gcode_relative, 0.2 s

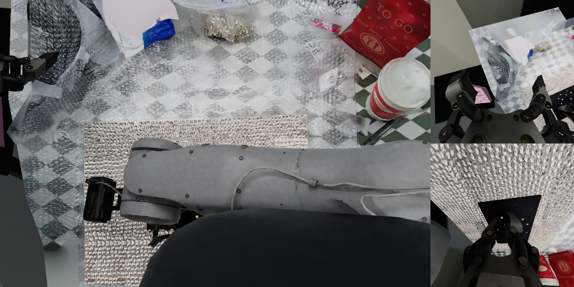R 260 123 37, -2 0 -100, 100 0 -2, 12. L 458 355 235, 80 -20 -57, -26 -97 -2, 121. Camera 169 37 1024, 20 2 -98, 10 -100 0

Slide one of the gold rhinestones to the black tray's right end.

T1 G91 G1 X-1.5 Y-1.9 Z6.2 A0.0 B0.0 C0.0 S19.6
